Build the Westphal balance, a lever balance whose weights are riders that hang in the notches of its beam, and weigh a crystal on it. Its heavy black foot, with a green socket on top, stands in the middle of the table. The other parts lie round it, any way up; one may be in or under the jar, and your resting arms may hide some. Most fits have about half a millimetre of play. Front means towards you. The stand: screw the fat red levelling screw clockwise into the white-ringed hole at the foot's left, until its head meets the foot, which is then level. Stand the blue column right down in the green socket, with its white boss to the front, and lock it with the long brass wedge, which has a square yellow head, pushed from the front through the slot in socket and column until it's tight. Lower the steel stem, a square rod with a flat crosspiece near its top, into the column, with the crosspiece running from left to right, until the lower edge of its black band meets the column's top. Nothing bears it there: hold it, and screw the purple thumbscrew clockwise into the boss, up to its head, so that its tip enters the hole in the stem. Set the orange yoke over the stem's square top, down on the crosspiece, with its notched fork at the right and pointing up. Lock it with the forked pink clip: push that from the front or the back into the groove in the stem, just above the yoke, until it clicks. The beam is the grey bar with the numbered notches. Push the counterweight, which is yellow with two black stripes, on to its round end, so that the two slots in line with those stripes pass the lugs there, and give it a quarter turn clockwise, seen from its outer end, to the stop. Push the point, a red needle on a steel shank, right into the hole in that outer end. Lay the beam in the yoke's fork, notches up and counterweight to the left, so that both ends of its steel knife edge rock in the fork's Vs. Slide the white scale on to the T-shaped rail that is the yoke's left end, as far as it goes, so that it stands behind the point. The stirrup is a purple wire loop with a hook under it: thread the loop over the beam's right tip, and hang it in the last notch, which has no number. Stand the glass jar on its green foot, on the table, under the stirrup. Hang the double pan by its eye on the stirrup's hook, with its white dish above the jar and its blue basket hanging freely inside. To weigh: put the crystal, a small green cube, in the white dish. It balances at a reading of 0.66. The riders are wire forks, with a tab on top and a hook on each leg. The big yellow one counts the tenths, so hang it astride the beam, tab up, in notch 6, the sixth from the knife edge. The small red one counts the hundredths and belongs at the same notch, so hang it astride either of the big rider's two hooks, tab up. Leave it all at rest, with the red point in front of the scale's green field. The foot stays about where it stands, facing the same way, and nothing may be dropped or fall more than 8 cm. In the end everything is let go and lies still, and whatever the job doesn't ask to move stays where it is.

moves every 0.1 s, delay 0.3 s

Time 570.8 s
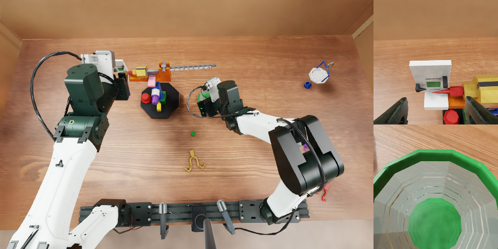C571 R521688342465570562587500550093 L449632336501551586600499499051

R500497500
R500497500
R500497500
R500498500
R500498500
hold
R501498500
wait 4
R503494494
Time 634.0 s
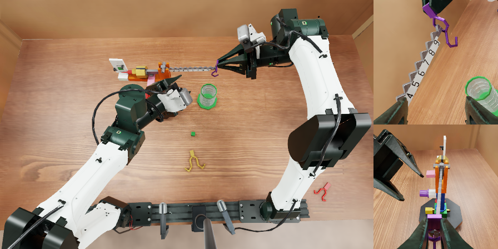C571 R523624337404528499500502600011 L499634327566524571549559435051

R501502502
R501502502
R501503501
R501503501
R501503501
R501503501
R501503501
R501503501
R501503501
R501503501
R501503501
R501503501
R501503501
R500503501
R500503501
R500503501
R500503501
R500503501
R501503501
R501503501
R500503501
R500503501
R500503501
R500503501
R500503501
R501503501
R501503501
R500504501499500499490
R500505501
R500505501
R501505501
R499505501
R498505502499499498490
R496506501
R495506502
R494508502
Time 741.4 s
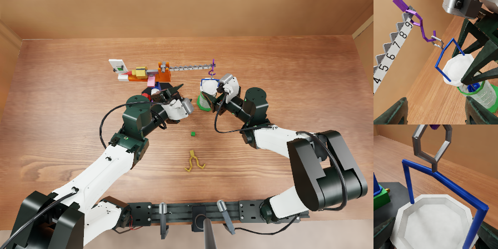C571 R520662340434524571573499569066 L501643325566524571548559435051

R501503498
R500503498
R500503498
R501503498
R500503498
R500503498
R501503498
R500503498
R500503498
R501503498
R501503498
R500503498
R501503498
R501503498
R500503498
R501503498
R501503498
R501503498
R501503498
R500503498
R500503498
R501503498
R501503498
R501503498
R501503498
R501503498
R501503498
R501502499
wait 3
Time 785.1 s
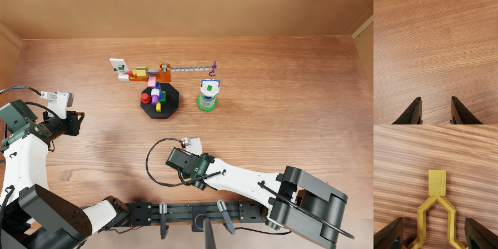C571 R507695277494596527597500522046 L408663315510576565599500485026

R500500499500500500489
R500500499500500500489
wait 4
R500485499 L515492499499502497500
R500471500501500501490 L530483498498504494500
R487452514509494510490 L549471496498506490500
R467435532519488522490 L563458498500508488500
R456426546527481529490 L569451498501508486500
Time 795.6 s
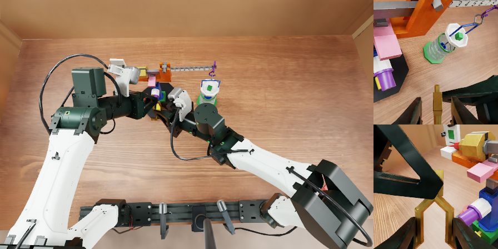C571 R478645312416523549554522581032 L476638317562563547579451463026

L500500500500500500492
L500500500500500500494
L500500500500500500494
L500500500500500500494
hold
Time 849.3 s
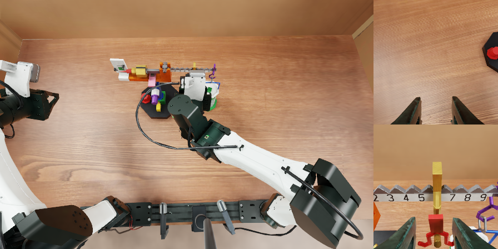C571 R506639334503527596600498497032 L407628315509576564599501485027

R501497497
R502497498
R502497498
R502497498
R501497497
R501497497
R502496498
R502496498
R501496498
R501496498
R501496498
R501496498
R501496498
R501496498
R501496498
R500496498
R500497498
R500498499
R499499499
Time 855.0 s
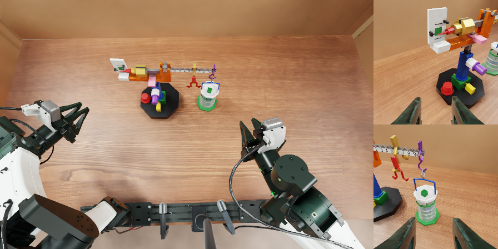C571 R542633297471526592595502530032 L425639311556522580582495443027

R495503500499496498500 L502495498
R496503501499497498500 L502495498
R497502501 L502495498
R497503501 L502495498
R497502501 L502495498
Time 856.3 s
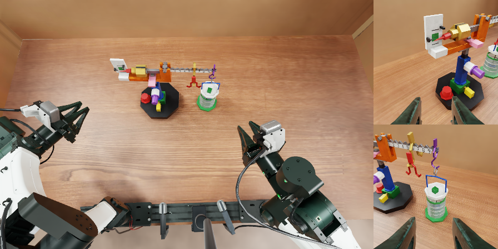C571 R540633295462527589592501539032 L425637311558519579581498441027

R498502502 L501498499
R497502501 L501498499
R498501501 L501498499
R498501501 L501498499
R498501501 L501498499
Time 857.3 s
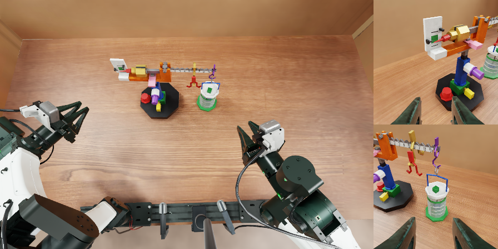C571 R540633295461528588592501540032 L426636311558518580581499441027

hold
hold
hold
hold
hold
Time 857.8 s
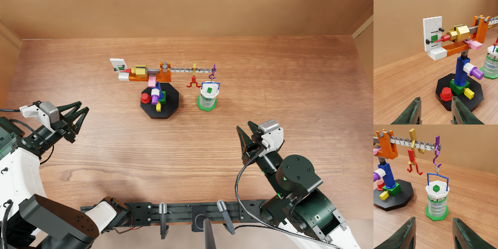C571 R540634295461528588591500541032 L426636311558518580581499441027

L505501503498497490488
L510501507495493481488
L522502508484489459493
L529505511475486440500
L529509517471482430500
L529508521470478423500
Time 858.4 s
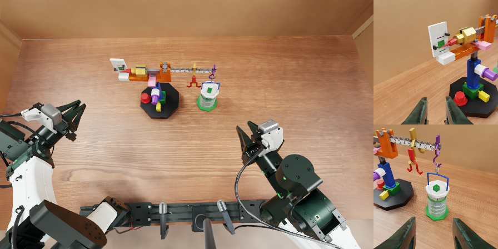C571 R540634295461528587591500541032 L425635312554511583583510445016

L527505524471475419500
L522504526472471417500
L515502527474469420500
L505500528478467427500
L496498527481465436500
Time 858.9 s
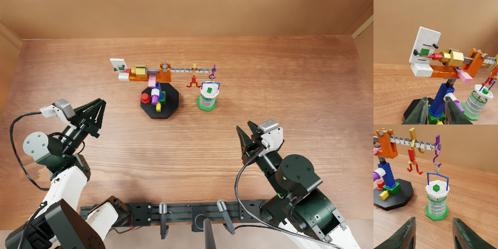C571 R540634295461528587591500541032 L440637316549500587577453456016

L494500526483465441500
L489498531488470456500
L484492540495474469500
L482488534499481482500
L486491520501487490500
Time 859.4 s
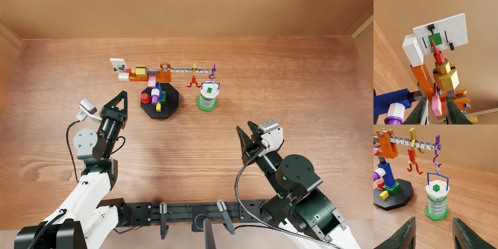C571 R540634295461528587591500541032 L452641324524502597521402497016

L490489510502491495500
L495490509502494498500
L497490509503496499500
L498491508503496500500
L498491508502496500500
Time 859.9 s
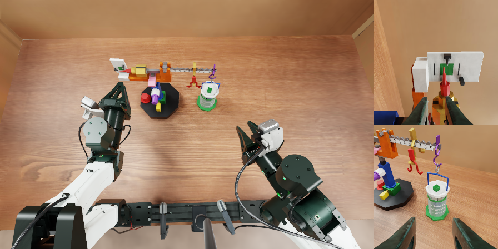C571 R540634295461528587591500541032 L449641331508504600500400504016

L498491508502497500500
L498491508502497500500
L498491508502497500500
L498491508502497500500
L498491508502497501500
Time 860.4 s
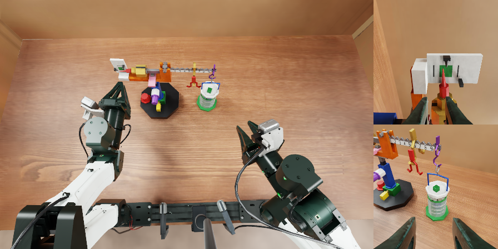C571 R540634295461528588591500541032 L448641331507503600499400503016

L498491508502497501500
L499494506502498501500
L500496505
L500497505
L500495505
L500495505
L500495504
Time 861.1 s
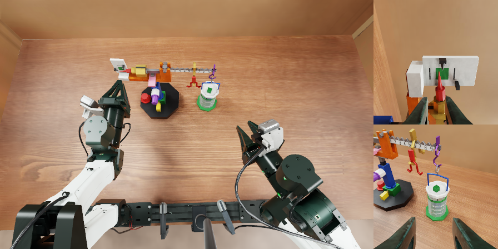C571 R540634295461528588591500541032 L448640332506502600499400503016

L500495504
L500495504
L500495504
L500495504
L499495504
L499496503
L499497502
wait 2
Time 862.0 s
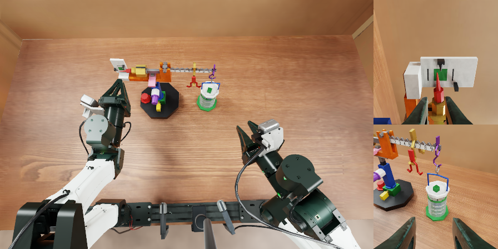C571 R540634295461528588591500541032 L448639333505502600499400502016

hold
hold
hold
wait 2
L501500503
L502500506
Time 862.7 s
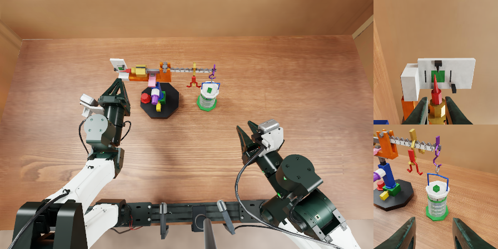C571 R540634295461528588591500541032 L448639333504501600500400501016

L502500508
L502500505
L502500505
L502500506
L502500508
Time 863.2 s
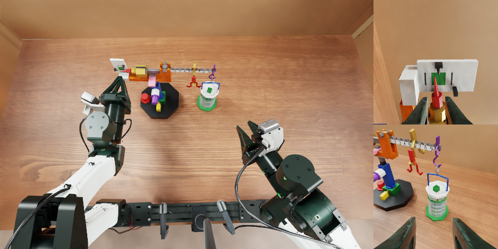C571 R540634295461528588591500541032 L448639335504501600500400501016

L501500506
L501499506
L501500506
L501500505
L501501505
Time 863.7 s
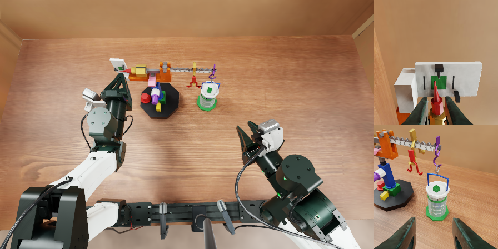C571 R540634295461528588591500541032 L449639338504501600500400501016

L501500505
L501500507
L501500507
L501500504
hold
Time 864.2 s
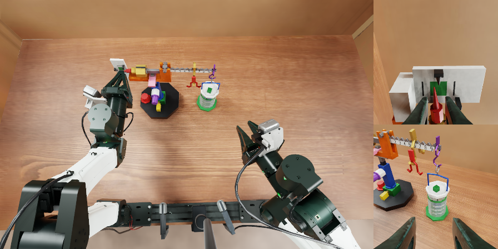C571 R540634295461528588591500541032 L449639340504501600500400501016

hold
hold
L501500500500499499493
L501501500500499499493
L501501500
L501501500499498499500
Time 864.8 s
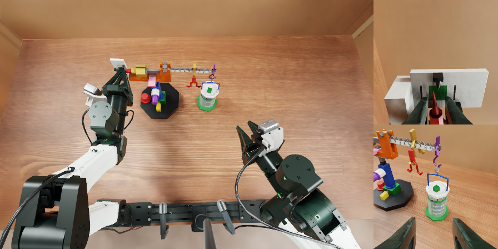C571 R540634295461528588591500541032 L449639342504501600500400501014

hold
L501501500
hold
L501502499499498500500
L501502499
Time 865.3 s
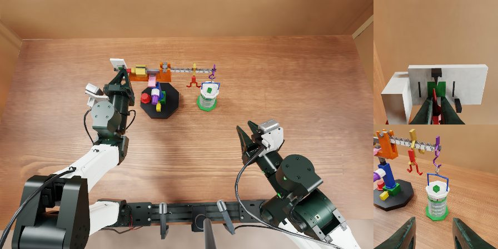C571 R540634295461528588591500541032 L450638342503501600500400501008

L500502499
L499502499
L499502499
hold
L500502499
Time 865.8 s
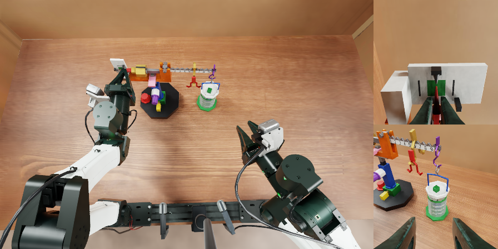C571 R540634295461528588591500541032 L450638342501501600500400501008

hold
hold
hold
hold
L501500499500501499500
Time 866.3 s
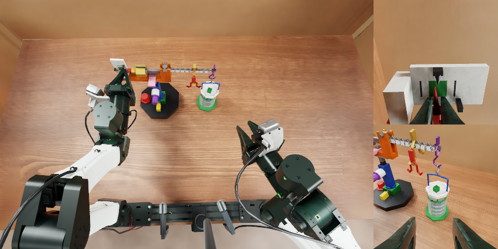C571 R540634295461528588591500541032 L450639342501501600500400501008

L501500500
L502500500
L502500499500502499500
L502500499
L503500500
L503500499500502499500
L503500499
L503500500
L503500499
L503500499
L503500499
L503500499
L503500499
L502499499
L502500500
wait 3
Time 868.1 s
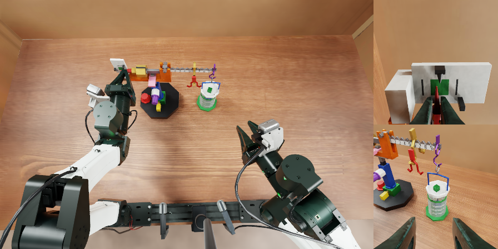C571 R540634295461528588591500541032 L451639342502502600500400502008

hold
L501499499
L502499499
L502499500501502500500
L502499500
L502499499
L502499499
L501499500
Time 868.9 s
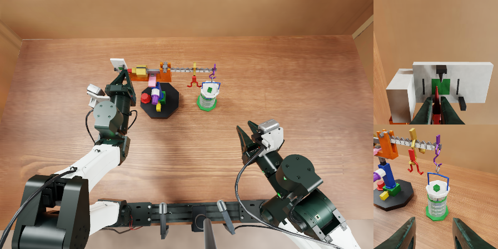C571 R540634295461528588591500541032 L451639342503502600500400502008

L501499500
L501499499
hold
L500499500500501500505
L499500500500500500505
hold
L498499500
L497499500
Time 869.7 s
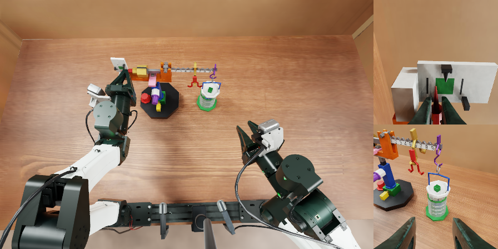C571 R540634295461528588591500541032 L452639342503502600500400502011

L497499500
L497499500
L497499500
L497499500500499500500
L497499500
L496499500
L495499500
L495499500
L495499500501498500500
L495499500
L496499500
L495499500
L495499500
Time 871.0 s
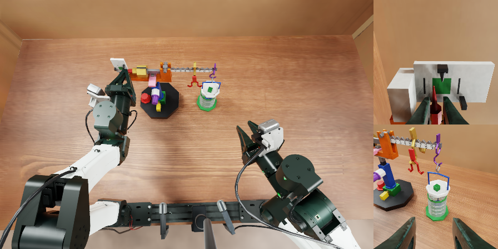C571 R540634295461528588591500541032 L451639342503502600500400502012

L495499500
L495499500
L495499500
L496500500
L496501499
L497501499
L497503499
L497502500
L497502500
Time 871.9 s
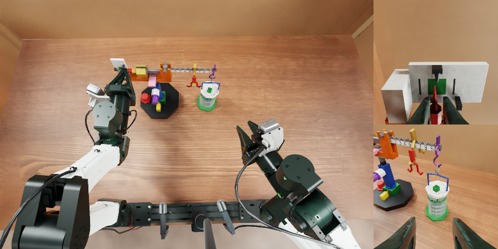C571 R540634295461528588591500541032 L451638342503501600500400501012

L497502499
L497502499
L497502500
L497502500
L497502499
L497502499
L497502499
L497502499
L497502500
L497502500
L497502500
L498502500
L498502499499499500505
L498502500499499500505
L498502500
L498502500
L498502500
L498502499
L498503499
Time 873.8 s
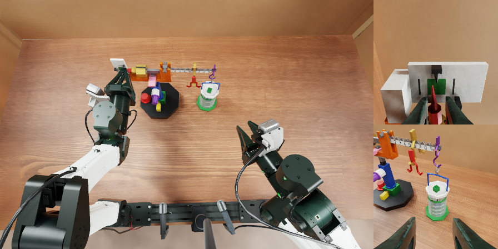C571 R540634295461528588591500541032 L451638342503501600500400501016

L498504500
L499504499
L499504499
L498504500
L497504499498499500500
L497504499
L498503499
L499501497
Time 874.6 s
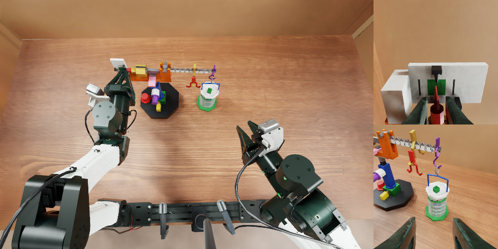C571 R540634295461528588591500541032 L451638342503501600500400501016

L499501495
L498501495
L498502495
L499504496
L499505496
L498505496
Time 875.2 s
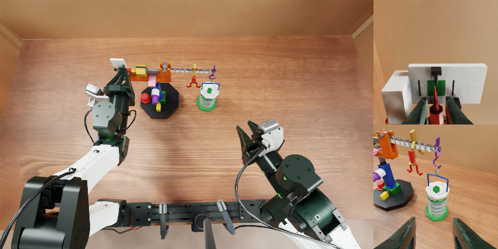C571 R540634295461528588591500541032 L450638342502501600500400501016

L499505496
L499505496
L499505496
L499505496
L499505496
L499504497
L499502498
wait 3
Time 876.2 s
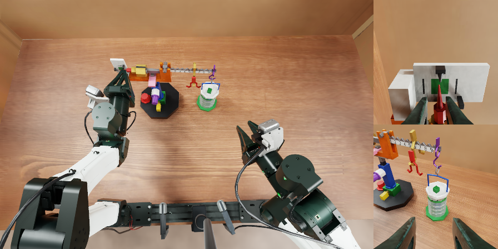C571 R540634295461528588591500541032 L450639341502502600500400502016

L499501497
L499500494
L499500492
L500499492
L500500495
L500501498
hold
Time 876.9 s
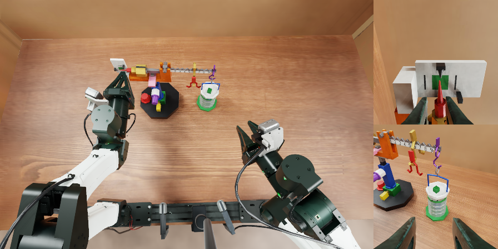C571 R540634295461528588591500541032 L450639339502502600500400502016

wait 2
L500501492
L499501485
L499499482
L499498484
L499499487
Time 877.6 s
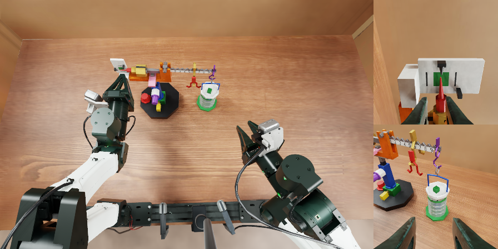C571 R540634295461528588591500541032 L450640336502503600500400503016

L499501492
L499500494
L499501494
L499501492
L499500491
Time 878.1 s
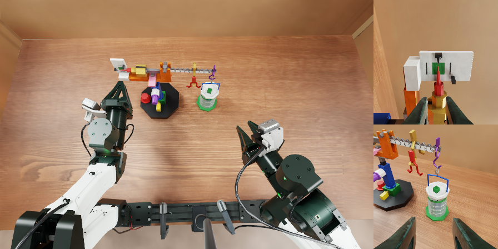C571 R540634295461528588591500541032 L449639330502502600500400502016

L499501492
L499500495
L499501498
hold
hold
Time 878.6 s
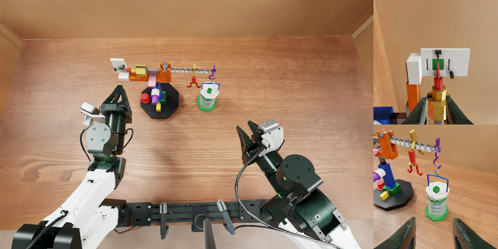C571 R540634295461528588591500541032 L449639327502502600500400502016

hold
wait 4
L500501494500500500533
L500501488500500500533
L500499485500500500516
L501497490
